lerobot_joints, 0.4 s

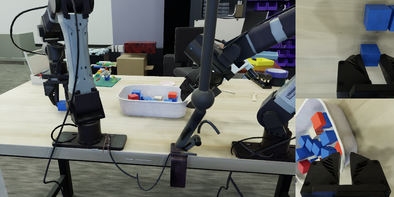R joints 64 59 27 -20 24 94, 193 -28 58, 62 32 -72, -40 -66 -64, 17. L joints 40 94 61 -57 0 40, 209 424 29, -1 0 -100, 0 -100 0, 30. Camera -547 22 349, 93 10 -36, 11 -99 0
{"right_j1.pos": 64.2, "right_j2.pos": 58.8, "right_j3.pos": 27.1, "right_j4.pos": -20.3, "right_j5.pos": 24.4, "right_j6.pos": 94.2, "right_grip.pos": 18, "left_j1.pos": 39.7, "left_j2.pos": 94.1, "left_j3.pos": 61.0, "left_j4.pos": -57.5, "left_j5.pos": -0.3, "left_j6.pos": 39.9, "left_grip.pos": 32}

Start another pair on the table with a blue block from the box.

{"right_j1.pos": 64.2, "right_j2.pos": 58.8, "right_j3.pos": 27.1, "right_j4.pos": -20.3, "right_j5.pos": 24.4, "right_j6.pos": 94.2, "right_grip.pos": 17, "left_j1.pos": 39.7, "left_j2.pos": 94.1, "left_j3.pos": 60.8, "left_j4.pos": -57.1, "left_j5.pos": -0.5, "left_j6.pos": 40.0, "left_grip.pos": 58}
